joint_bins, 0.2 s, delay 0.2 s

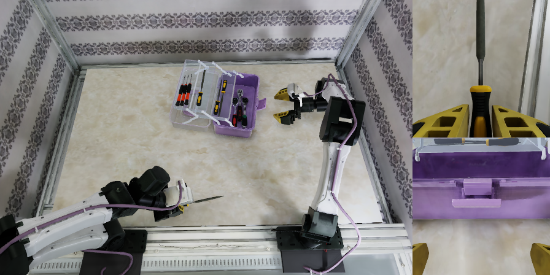R joints -13 151 118 -73 -73 -106, 480 -261 51, 16 95 -28, 98 -17 -2, 84. L joints -53 49 23 -29 14 19, 96 97 74, 12 -58 -81, -98 -19 0, 16. Camera -170 2 965, 49 1 -87, -1 -100 -2

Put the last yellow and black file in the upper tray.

128 128 128 128 128 128 231 140 143 146 127 128 123 0
